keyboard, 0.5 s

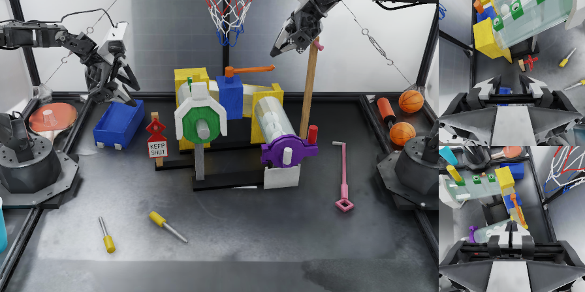R 127 451 993, -64 75 16, 19 -4 98, 0. L -200 531 934, 60 77 19, -4 27 -96, 45. Camera 729, 0 59 81, 100 0 0

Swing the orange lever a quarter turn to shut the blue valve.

R> a15 f20 w46 k3 e1 l5 L> a42 f37 w19 k2 e1 j8 x16
